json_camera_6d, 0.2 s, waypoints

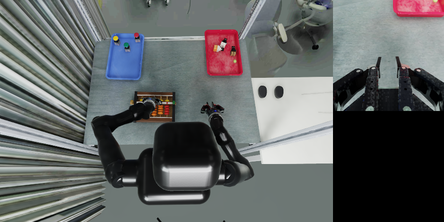R 268 -42 1190, 0 -51 86, 100 -2 -1, 29. L -80 -84 1274, 13 -34 93, -98 -18 7, 0. Camera 1247, -2 -30 -96
{"right": {"position": [0.268, -0.042, 1.190], "rotation": [-0.021, -0.859, -0.511, 1.000, -0.016, -0.014], "gripper": 0.029}, "left": {"position": [-0.080, -0.084, 1.274], "rotation": [-0.141, 0.925, 0.354, -0.981, -0.178, 0.074], "gripper": 0.000}}

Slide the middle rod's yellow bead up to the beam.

{"right": {"position": [0.268, -0.043, 1.191], "rotation": [-0.011, -0.865, -0.501, 1.000, -0.006, -0.012], "gripper": 0.029}, "left": {"position": [-0.080, -0.088, 1.261], "rotation": [-0.147, 0.928, 0.343, -0.980, -0.184, 0.079], "gripper": 0.000}}
